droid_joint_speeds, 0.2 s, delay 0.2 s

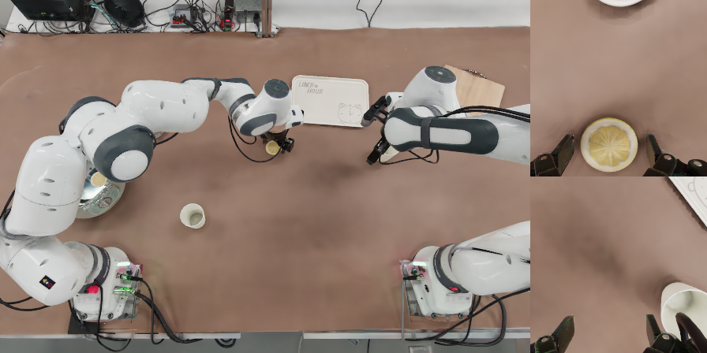R joints 20 -11 3 -154 15 139 -36, 345 -345 142, -12 11 -99, 75 -64 -16, 74. L joints -37 49 -18 -87 18 135 -30, 441 -20 8, 0 0 -100, -51 -86 0, 74. Camera -83 8 1068, 36 1 -93, 0 -100 -1

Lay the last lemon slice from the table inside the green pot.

[0.00, 0.00, 0.00, 0.00, 0.00, 0.00, 0.00, 0.12, 0.00, 0.00, 0.00, 0.00, 0.00, 0.00, 0.00, 0.12]
